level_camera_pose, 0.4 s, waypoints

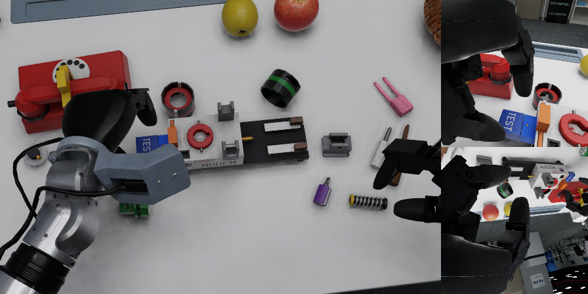R 186 572 153, -57 82 4, -64 -48 60, 27, tips 4 66 127, 3 100 122, -41 42 60. L -101 690 259, 32 94 7, -22 14 -96, 42, tips 3 -58 120, 0 -114 127, -40 -49 61. Camera 776, 0 94 34, 100 0 0
R546643288443582504436452560027t500500500i500500500m500500500 L475673315532594507478514404042t500500500i500500500m500500500

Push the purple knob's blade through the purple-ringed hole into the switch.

R547642289443582505437452561032t500501500i500499500 L486664311523597511449521416048t500499500
